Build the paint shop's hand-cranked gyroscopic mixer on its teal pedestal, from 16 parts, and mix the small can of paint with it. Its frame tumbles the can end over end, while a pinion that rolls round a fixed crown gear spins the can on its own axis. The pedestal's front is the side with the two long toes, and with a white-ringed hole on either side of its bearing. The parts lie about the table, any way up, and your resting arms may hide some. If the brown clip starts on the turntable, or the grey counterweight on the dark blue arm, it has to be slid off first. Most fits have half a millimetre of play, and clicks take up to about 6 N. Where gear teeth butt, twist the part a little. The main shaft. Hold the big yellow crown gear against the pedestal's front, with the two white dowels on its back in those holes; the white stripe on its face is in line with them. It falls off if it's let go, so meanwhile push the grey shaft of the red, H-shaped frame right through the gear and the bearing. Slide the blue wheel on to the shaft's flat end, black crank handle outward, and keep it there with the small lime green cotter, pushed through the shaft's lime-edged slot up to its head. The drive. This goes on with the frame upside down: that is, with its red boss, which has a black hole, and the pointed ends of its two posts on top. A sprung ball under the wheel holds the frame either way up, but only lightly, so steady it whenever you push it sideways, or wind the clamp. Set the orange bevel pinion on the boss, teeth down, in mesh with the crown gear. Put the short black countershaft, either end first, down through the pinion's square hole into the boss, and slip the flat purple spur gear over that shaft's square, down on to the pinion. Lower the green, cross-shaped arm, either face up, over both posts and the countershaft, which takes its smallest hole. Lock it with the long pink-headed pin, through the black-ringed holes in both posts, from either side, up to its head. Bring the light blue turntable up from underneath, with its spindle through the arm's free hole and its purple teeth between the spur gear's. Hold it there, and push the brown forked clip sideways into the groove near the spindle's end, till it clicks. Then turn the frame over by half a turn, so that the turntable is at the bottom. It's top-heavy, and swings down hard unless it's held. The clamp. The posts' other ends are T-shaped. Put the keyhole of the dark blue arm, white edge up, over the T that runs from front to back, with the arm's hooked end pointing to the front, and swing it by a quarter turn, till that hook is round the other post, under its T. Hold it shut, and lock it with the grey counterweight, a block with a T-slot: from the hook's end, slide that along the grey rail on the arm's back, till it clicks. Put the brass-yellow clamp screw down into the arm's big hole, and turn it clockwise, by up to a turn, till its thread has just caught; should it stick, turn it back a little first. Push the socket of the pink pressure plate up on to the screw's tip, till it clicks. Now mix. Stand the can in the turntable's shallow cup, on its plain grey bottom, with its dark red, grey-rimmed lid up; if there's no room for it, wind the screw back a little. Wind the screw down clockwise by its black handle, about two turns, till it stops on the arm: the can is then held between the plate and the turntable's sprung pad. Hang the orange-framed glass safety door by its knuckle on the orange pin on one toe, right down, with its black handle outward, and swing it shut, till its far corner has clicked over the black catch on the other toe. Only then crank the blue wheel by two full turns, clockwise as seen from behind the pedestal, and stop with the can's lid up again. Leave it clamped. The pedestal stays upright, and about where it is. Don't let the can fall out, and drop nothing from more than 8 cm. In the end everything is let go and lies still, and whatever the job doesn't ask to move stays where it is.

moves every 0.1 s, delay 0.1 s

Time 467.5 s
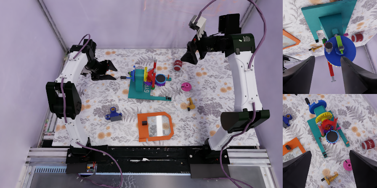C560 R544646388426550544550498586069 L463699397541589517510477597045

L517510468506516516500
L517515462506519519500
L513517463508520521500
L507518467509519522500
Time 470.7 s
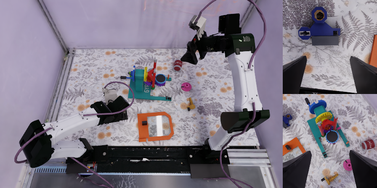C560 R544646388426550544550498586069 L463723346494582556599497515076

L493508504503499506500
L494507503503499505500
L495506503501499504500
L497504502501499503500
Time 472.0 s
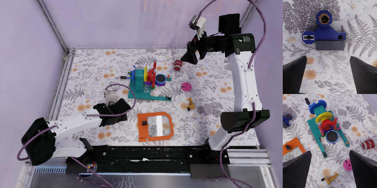C560 R544646388426550544550498586069 L461729347488580559599503516076

L503522506498500497500
L505514506498500496500
L506511506498500496500
L506509505499501496500
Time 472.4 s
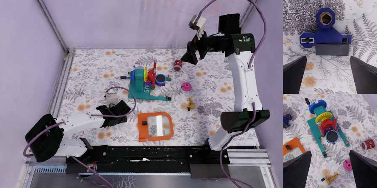C560 R544646388426550544550498586069 L461734348487581558599503517076

L504511503499501497500
L502512502498501498500
L503509502498501497500
L503508503498500497500
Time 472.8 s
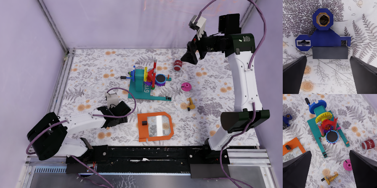C560 R544646388426550544550498586069 L461738349488581558599503516076

L503509503498500497500
L502507502
L502505501
L502502501
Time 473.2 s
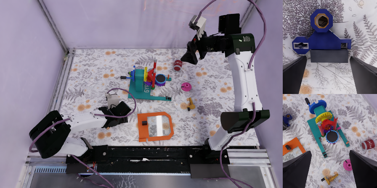C560 R544646388426550544550498586069 L461740349488581558599503517076

L502501501
hold
hold
hold
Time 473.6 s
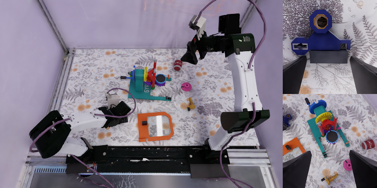C560 R544646388426550544550498586069 L461740349489581557599502517076

hold
hold
hold
L500500500501500500460
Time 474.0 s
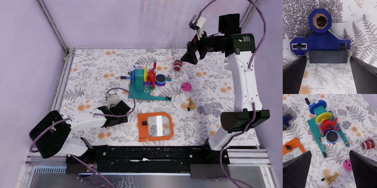C560 R544646388426550544550498586069 L461740349490582556599501516076

L500500500501500500460
L500500500501500500460
L500499500501500500460
L499499500501500501460
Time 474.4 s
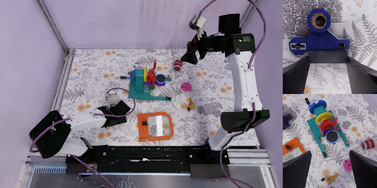C560 R544646388426550544550498586069 L462740349490582556599501516062

L499499500501500501460
L499492500
L499485500
L499475501
L500465502
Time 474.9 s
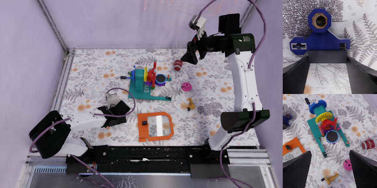C560 R544646388426550544550498586069 L461740349490582556599502516062

L503462505
L503464505
L501476502
L499484501
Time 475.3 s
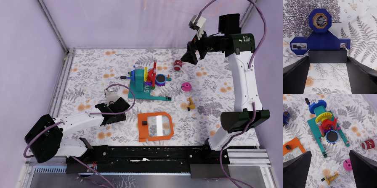C560 R544646388426550544550498586069 L461732349490582556599501516062

L500488502
L502487504
L504487505503500498490
L505487506503500498490
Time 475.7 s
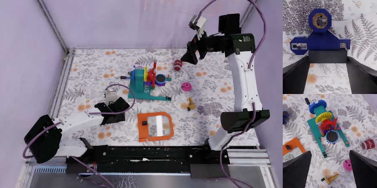C560 R544646388426550544550498586069 L460732348488583555599503516062

L505488506503500498490
L503491504
L500496502
hold
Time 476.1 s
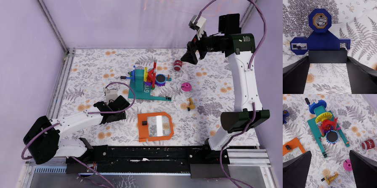C560 R544646388426550544550498586069 L462728349491582557599500516062

hold
hold
hold
hold
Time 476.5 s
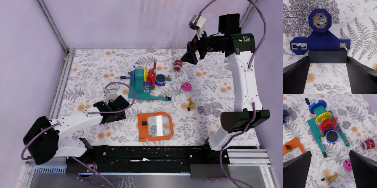C560 R544646388426550544550498586069 L461728349490582557599501516062

R494503498498503498500 L505491502498503500490
R488507495497506497500 L510482504497507499490
R484510493496511497500 L516469507495512499490
R481510490496515497500 L519463506493515498490
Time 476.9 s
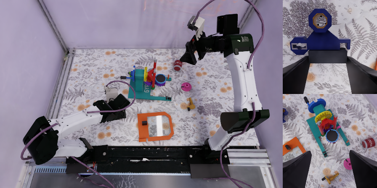C560 R542650387428554544553501585069 L464723351493581558599501512062

R484503490498519498500 L517462503491517499490
R492494495501517499500 L511478498491514500490
R493493497502518501500 L509481494490516501490
R493496499502519502500 L508480492489517501490
